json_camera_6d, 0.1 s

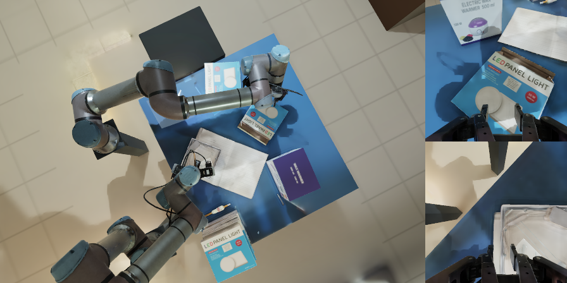R -89 159 1334, 0 9 100, 35 -93 9, 29. L 279 -187 1350, 2 55 84, -100 3 0, 45. Camera 1420, 0 -10 -100
{"right": {"position": [-0.089, 0.159, 1.334], "rotation": [-0.936, -0.352, 0.032, 0.353, -0.931, 0.089], "gripper": 0.029}, "left": {"position": [0.279, -0.187, 1.350], "rotation": [0.023, 0.836, -0.549, -1.000, 0.029, 0.002], "gripper": 0.045}}

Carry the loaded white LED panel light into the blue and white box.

{"right": {"position": [-0.089, 0.160, 1.347], "rotation": [-0.934, -0.357, 0.031, 0.358, -0.929, 0.087], "gripper": 0.030}, "left": {"position": [0.279, -0.187, 1.351], "rotation": [0.023, 0.836, -0.549, -1.000, 0.029, 0.001], "gripper": 0.045}}
